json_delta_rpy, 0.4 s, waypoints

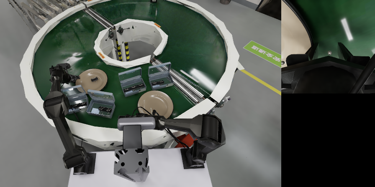R 184 40 92, 35 30 -89, -21 -90 -38, 37. L 542 469 27, 36 13 -92, -18 98 7, 38. Camera -128 -18 877, 54 -2 -84, -6 -100 -2

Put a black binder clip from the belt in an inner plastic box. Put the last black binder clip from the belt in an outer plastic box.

{"right": {"position": {"x": -4.5, "y": 1.5, "z": -6.6}, "rotation": {"roll": -12.6, "pitch": -7.4, "yaw": 15.0}, "grip": 0.44}, "left": {"position": {"x": 3.2, "y": -20.0, "z": 0.6}, "rotation": {"roll": -1.6, "pitch": -0.5, "yaw": -0.4}}}
